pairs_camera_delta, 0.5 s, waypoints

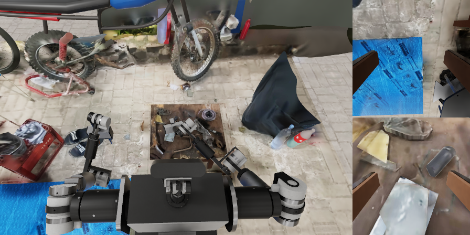R -40 45 1558, -20 -17 96, 96 -24 16, 73. L -473 164 1428, -1 57 82, 100 0 2, 74. Camera 1388, 1 -55 -84

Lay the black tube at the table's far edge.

R: position x=+25 y=-50 z=+17 rotation rx=-3.4 ry=-12.7 rz=-24.4 grip=+1
